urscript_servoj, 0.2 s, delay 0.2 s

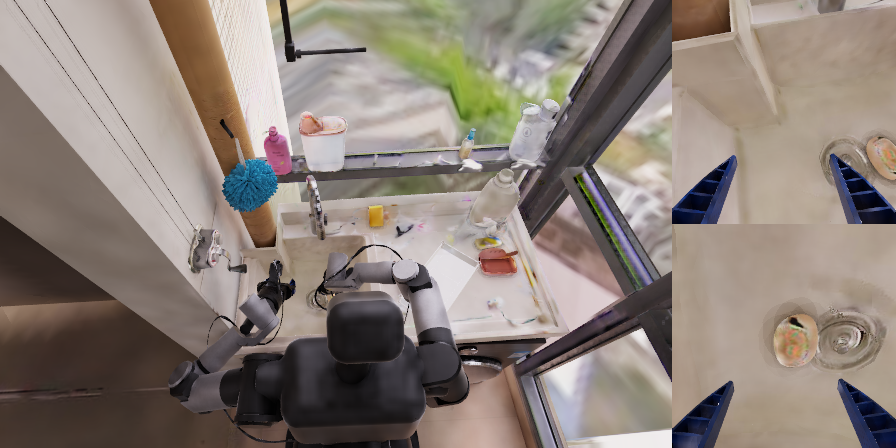R joints -87 -20 90 -72 108 -64 -21, 420 27 -55, 18 1 -98, -16 99 -2, 83. L joints -7 56 -19 -135 -160 -67 -132, 420 233 61, 73 -11 -68, -16 -99 -1, 73. Camera -173 19 1293, 56 0 -83, -5 -100 -3
servoj([-1.5254, -0.3417, 1.5756, -1.2519, 1.8918, -1.1131, -0.3646]) # right
rq_move(47) # right
servoj([-0.1303, 0.9856, -0.3321, -2.3548, -2.7877, -1.1643, -2.3070]) # left
rq_move(72) # left

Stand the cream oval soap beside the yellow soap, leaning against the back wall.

servoj([-1.4898, -0.2611, 1.5975, -1.1352, 1.9123, -1.0656, -0.4130]) # right
rq_move(45) # right
servoj([-0.1243, 0.9684, -0.3188, -2.3550, -2.7869, -1.1700, -2.2882]) # left
rq_move(70) # left
